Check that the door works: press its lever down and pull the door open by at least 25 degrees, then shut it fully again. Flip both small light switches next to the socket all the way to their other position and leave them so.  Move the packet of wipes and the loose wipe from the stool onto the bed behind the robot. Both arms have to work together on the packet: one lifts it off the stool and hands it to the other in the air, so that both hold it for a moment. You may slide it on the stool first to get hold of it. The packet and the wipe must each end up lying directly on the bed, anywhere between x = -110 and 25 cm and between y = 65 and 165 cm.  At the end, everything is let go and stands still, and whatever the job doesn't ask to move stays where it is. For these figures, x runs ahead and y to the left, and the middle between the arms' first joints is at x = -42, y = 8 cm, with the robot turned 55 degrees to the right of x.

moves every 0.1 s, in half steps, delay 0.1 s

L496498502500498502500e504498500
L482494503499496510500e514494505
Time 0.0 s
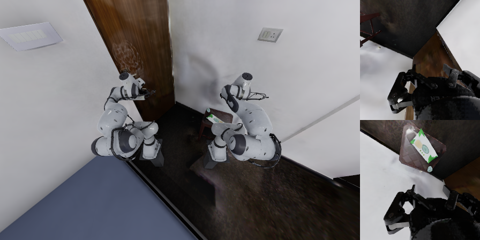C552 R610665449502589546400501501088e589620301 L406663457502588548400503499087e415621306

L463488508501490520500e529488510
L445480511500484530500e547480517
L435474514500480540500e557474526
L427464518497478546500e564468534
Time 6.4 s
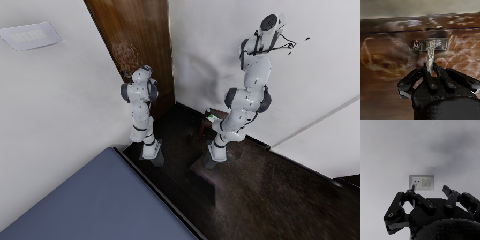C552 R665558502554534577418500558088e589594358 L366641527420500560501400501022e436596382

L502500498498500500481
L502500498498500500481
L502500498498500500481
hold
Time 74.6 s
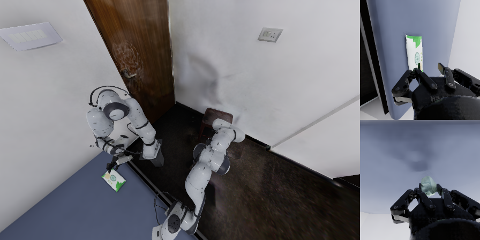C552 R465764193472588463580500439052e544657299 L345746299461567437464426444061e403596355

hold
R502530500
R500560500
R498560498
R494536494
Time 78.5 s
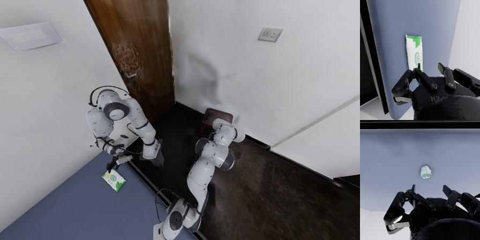C552 R468754197472588462580500440088e547644303 L345746299461567437464426444061e403596355

hold
hold
hold
hold
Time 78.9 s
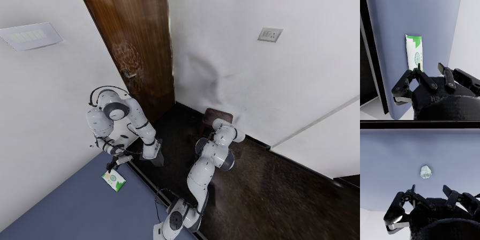C552 R468754197472588462580500440088e547644303 L345746299461567437464426444061e403596355

done
